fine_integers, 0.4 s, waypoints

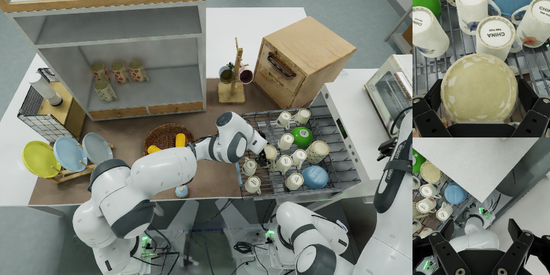R 137 -585 431, -1 0 -100, -73 -68 1, 88. L 315 -286 178, -8 -64 -76, -99 14 -1, 88. Camera -89 18 1090, 49 -2 -87, -5 -100 0
13659,-58474,43115,28763,-12485,-73,8791,31529,-28556,17774,16656,-19311,6212,8800

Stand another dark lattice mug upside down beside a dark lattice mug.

13649,-58487,43117,28763,-12483,-75,8800,31555,-28364,17858,16640,-19315,6222,8798
